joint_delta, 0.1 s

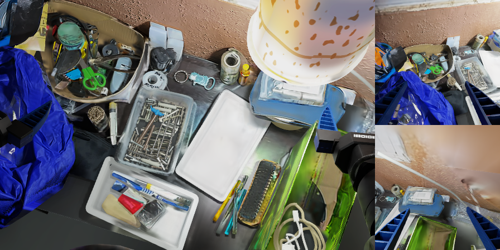R joints -5 -18 -2 -140 163 -80 96, 437 -217 261, 81 13 -57, 16 -99 0, 102. L joints 16 14 36 -142 -124 -77 -63, 338 318 243, 78 -22 -58, -26 -96 1, 102. Camera 132 -22 902, 32 9 -94, 27 -96 0

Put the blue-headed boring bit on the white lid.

L490499476494465486481461
